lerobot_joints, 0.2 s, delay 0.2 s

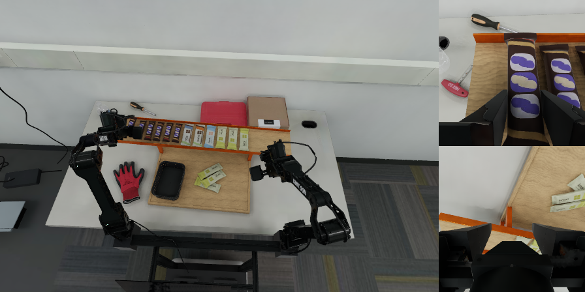R joints 17 80 42 -27 -1 -2, 290 -245 252, 40 14 -91, -33 94 0, 64. L joints 16 119 64 7 12 14, 488 441 206, 70 -2 -72, -3 -100 1, 28. Camera -164 -39 1213, 51 1 -86, 7 -100 3
{"right_j1.pos": 16.8, "right_j2.pos": 79.7, "right_j3.pos": 41.7, "right_j4.pos": -26.8, "right_j5.pos": -1.2, "right_j6.pos": -2.2, "right_grip.pos": 80, "left_j1.pos": 16.4, "left_j2.pos": 119.5, "left_j3.pos": 64.2, "left_j4.pos": 7.3, "left_j5.pos": 12.1, "left_j6.pos": 13.7, "left_grip.pos": 35}

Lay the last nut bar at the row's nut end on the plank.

{"right_j1.pos": 16.8, "right_j2.pos": 79.7, "right_j3.pos": 41.7, "right_j4.pos": -26.8, "right_j5.pos": -1.2, "right_j6.pos": -2.2, "right_grip.pos": 81, "left_j1.pos": 16.4, "left_j2.pos": 120.4, "left_j3.pos": 64.1, "left_j4.pos": 8.5, "left_j5.pos": 11.6, "left_j6.pos": 13.9, "left_grip.pos": 16}
